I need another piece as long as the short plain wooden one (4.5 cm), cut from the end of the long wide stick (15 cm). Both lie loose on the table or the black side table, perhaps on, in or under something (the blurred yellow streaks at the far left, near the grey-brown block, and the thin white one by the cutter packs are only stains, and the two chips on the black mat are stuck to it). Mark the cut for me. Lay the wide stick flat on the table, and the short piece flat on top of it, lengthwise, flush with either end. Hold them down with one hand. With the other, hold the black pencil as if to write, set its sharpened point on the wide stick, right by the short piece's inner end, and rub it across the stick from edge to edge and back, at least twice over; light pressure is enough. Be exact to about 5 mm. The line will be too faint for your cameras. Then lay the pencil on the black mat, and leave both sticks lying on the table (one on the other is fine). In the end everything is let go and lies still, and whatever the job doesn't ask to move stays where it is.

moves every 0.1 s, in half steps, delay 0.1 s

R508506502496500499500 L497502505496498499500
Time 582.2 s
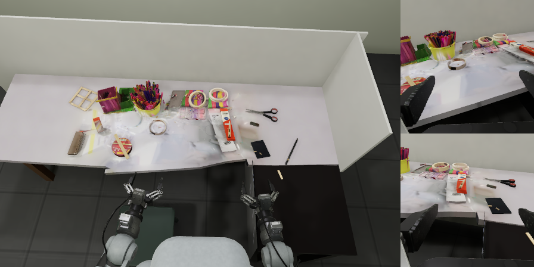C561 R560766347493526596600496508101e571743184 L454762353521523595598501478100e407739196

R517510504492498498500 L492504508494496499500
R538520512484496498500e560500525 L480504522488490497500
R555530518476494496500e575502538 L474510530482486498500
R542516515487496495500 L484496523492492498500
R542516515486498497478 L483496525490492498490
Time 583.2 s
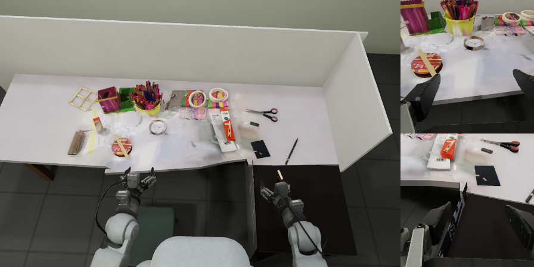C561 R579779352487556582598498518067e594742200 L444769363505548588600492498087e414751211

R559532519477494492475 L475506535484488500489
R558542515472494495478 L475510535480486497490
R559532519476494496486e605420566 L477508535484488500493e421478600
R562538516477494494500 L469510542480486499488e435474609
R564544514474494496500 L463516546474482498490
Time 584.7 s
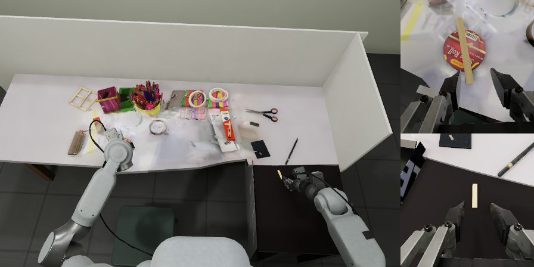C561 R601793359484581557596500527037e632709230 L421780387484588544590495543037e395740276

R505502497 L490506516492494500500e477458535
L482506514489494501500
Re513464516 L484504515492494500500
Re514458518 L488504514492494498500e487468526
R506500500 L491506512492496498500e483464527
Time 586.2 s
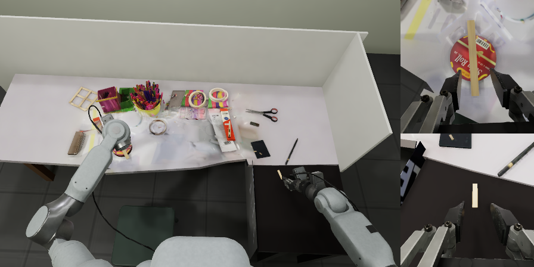C561 R601793359484581556596500527037e636698234 L416782393482594530585500552037e390724290

hold
hold
hold
R498506508 L499510504
R494512515 L497520505
R487524528500500500489 L492540508498500500495e490482506
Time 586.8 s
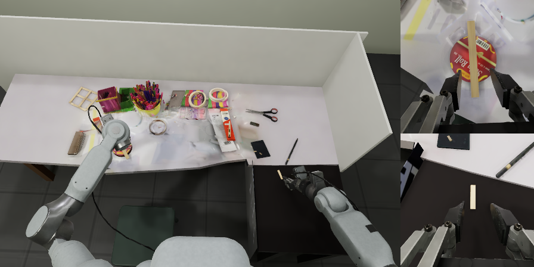C561 R602794360485581557596499527037e636699235 L415783394482594530585500552037e390724290

R485530533500498500489 L494552509498502500495e488478507
R486524530500500502492e491528529 L484540506
R495522519e498508524 L491532504
R499522512 L495530503e492482506
R499522506 L500530500e490476508
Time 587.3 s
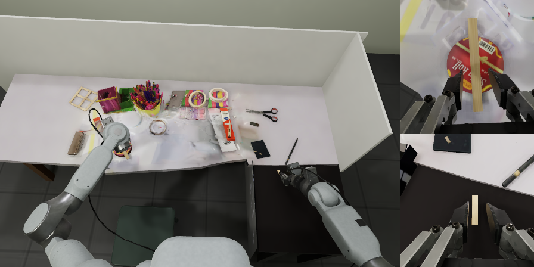C561 R599800367485581557596499527026e633708240 L414793396483594530586499552032e389722291

R495516503 L492518500
R496512501 L496512501
R494512499e504490509 L498514500
R495514497e505488512 L501516496e492484506
R501510496 L503514495e492478508
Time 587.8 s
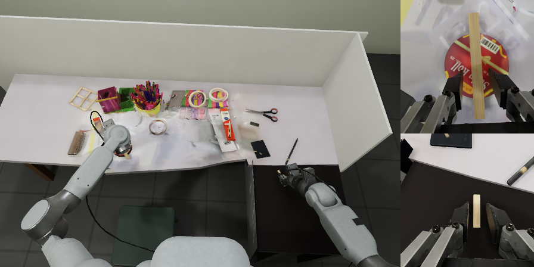C561 R599803367485581557596500527026e633709242 L414798396483594530585499552032e387719292

R499508496 L497508495
R496510493 L500512492
R496508493 L500512492
R496508491e503492503 L500510492
R496508491 L500510492
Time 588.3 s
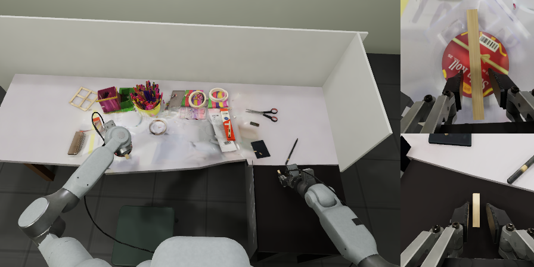C561 R599804367485580557596499526026e633708242 L414798396483594531586499552032e386716293

R496508491 L500510492
R496508493 L500510492
R496508493 L500510492
R498508493 L500510492
R498508493 L500510492
R498506493 L500510492
R498506493 L500510492
R498506493 L500510492
R497506495 L500510492
R499506496 L500510492
R499506496 L500510492
R497506495 L500510492
R497506495 L500510492
R499506496 L500510492
R499506496498498501475 L500510492498500500468
R497506495498498501475 L500510492498500500468
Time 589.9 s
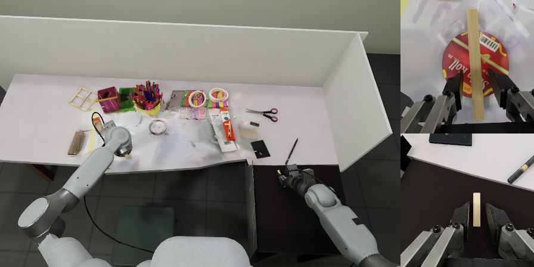C561 R598804367484581557596500527020e633707243 L413798396482593531585499552027e386716293

R505506497500502498486 L506510493498500500479
R506504500500502498493 L508508494498500500487
R503504497498500500493 L508508494498500500487
R503504497498500500493 L508508494498502500487
R505498503 L508502500
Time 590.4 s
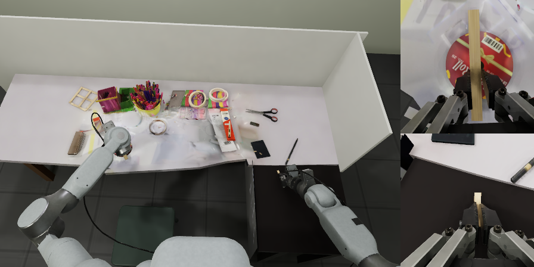C561 R598804366484581557596499527007e633707243 L413798396481593531585500553014e386716293

R506492508 L507496504
R502476509 L514476503
R497458512 L522458503
R477442519504496501493 L545452509502500499490e503476521
R460430529506494501493e507480514 L565458510505498497490e512480528
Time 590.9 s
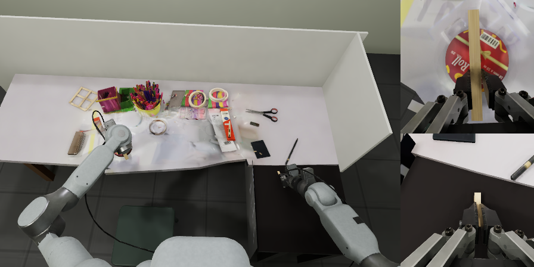C561 R597802366485583554596500527008e634706243 L415795395482594528585501553014e387716294

R465446526506496501493e505480514 L554472507
R455466524506492500493 L559486503503498497490
R438478524504488501493 L565492502503494497490
R425476528503486503493 L584496503503498497490
R457478524503492503493 L550496505e515488522
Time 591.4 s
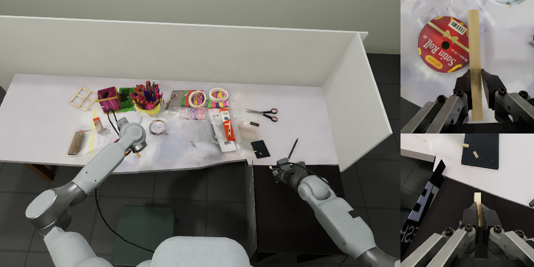C561 R585795369481582553594499534008e633706247 L430792395482594530583498556014e391715299

R455478524506492501493 L547496504502498499490e513484522
R442480527504488501493e495502536 L554490505504494499490
R423478528503486503493e493502546 L578494503505496497490
R459478525504492501493 L550494505
R459480523504492501493 L547496502
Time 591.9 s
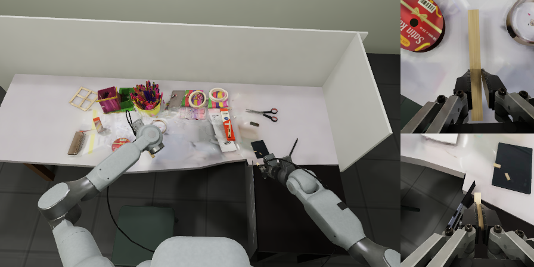C561 R572794373476582552590500543008e631709255 L445792395483594531581495559014e398715305

R444480525504488501493 L559496503502496499490e528488528
R425478528503486503493e486504546 L582498502503496495490e537486534
R431478530504486501493e487496550 L575494507505496497490
R432476532504486501493 L573496504
R431478530503488503493 L574496502502496499490
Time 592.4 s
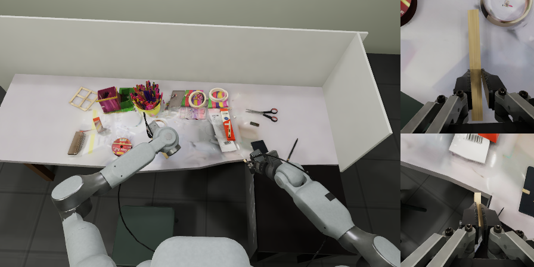C561 R556792376470582548585500553008e628711264 L461794394484593532579493561014e406715311

R459482523504494501493 L544494505
R460482521504492501493e493484535 L545494503502498499490e523478524
R445480523504488501493e486484546 L557494504503496497490e534474529
R429476529503486503493 L577492507505498497490
R435478527503488503493 L575496505504496499490
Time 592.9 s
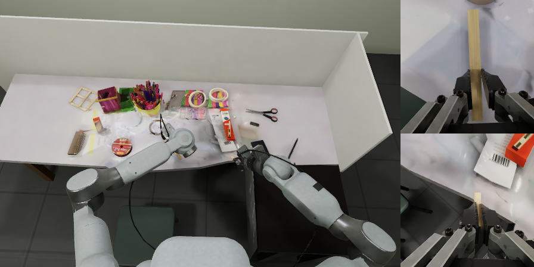C561 R542791380465582545580500561008e624711274 L476794393485593532576490564014e415714316

R450480527504492501493 L570498501502496499490
R459482523504492501493e486480540 L561496503503496497490e546482524
R473484518504494501493 L536494505e526472521
R483484516 L520502509
R482484514501498502493 L521512507502498500490
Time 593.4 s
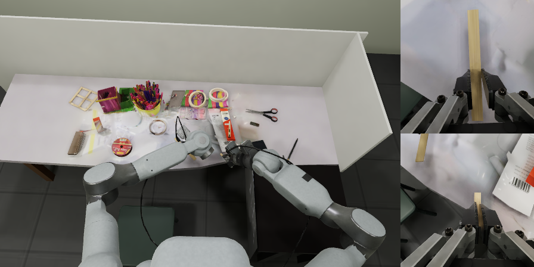C561 R532790383462582543575499566008e620709283 L490795393485593533574488566014e426712321

R482484514e498466524 L520514503
R490484514e502456523 L512514503e510484511
R500484515 L503514503e503478511
R503486513 L498506508
R501486511 L502506507
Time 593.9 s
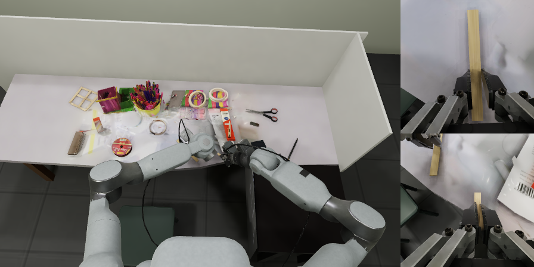C561 R529790383462582542574500567008e619705287 L492800392485593533573488567014e429711322

R501486511e505466512 L505506505
R499488510e504458516 L503508503e504488507
R503494505 L503508503e504484507
L500500506
hold
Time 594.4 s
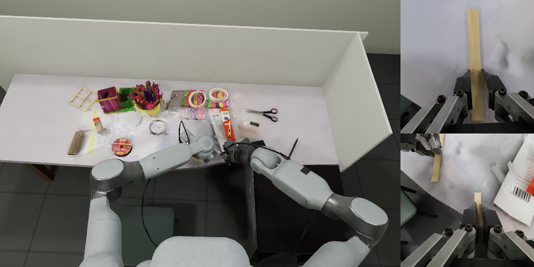C561 R529788385461581543574500567008e620701288 L493803393485593533573488567014e430710323

hold
hold
hold
hold
hold
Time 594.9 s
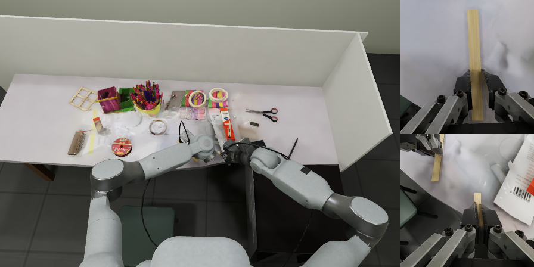C561 R529788384461581543574500567008e620700289 L493803393485593534573488567014e430710323

hold
hold
L501500502500500500519
L501500502500500500519
L500500500500500500515
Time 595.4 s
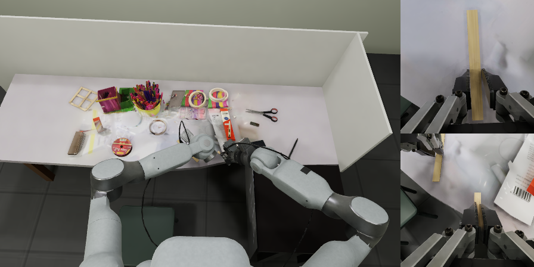C561 R529788384461581543574500567008e620700289 L493803394485593534573487567021e430710323

L497502497500500500505
L497502497
L497502497
L499502498
L499492498
L499482498
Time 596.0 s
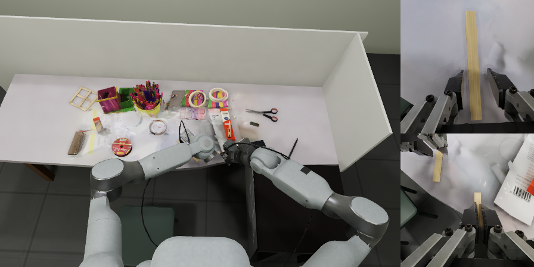C561 R529788384461581543574500567008e620700289 L493803393485593534573487567030e429709323

L491460502
Re499472512 L487440511504504501500
R489502503e493470521 L465446518509516504500e453454505
R480504505 L448462518511528507500e435454496
R479504503 L460480511507518506500
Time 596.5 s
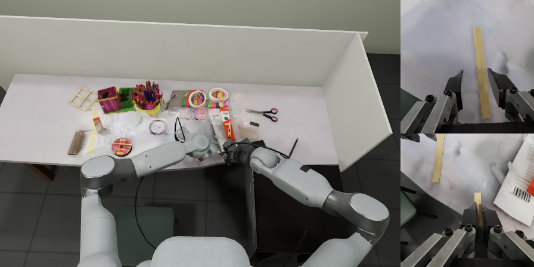C561 R528788385461581544574499567008e619697291 L486795393485592536578489561030e423704323

R465506508 L468480511509518506500
R443512512e464494543 L462476513511526507500
R440510508e466488543 L456480512507520506500
R450510512 L467480510507518506500
R446512517 L472478512509520504500
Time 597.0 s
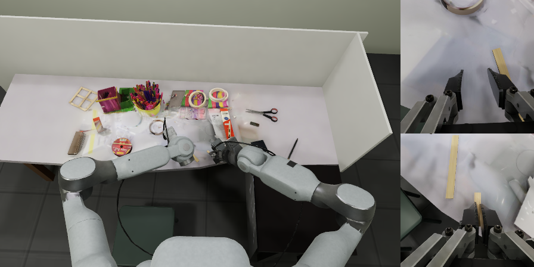C561 R516790387461581543574500567008e612697299 L473793395485589544589492546030e410698320

R429512513 L462480513509520506500
R452510509 L475482510507514504500
R456510512502502500493e463488534 L477482509505514503500
R445512515e453488540 L472480512507520504500
R433512512 L462478513509520506500
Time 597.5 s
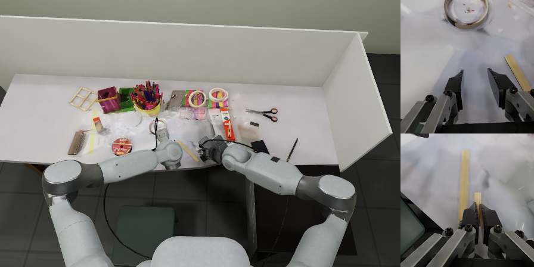C561 R502792390461581544575500566008e602699307 L464791396488586550595495531030e401695316

R458508512 L475482508505514503500
R468508511 L486484507506512501500
R468508513e465488524 L487482509506512501500
R465506510e465482526 L486486507503510503500
R479506511 L491484510506508501500
